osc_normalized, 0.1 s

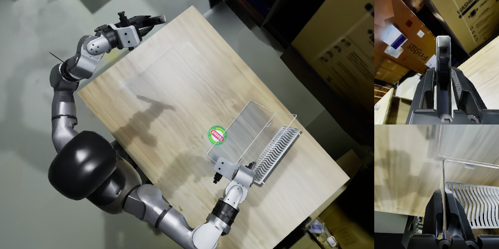R 222 -345 117, 8 -14 -99, 99 9 7, 2. L 412 128 345, 90 -34 -27, -43 -63 -64, 21. Camera 148 -177 1027, 13 9 -99, 57 -82 0

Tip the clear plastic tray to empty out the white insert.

[-0.017, -0.095, -0.014, -0.074, 0.008, 0.025, 1.00, 0.000, 0.000, 0.000, 0.000, 0.000, 0.000, 1.00]
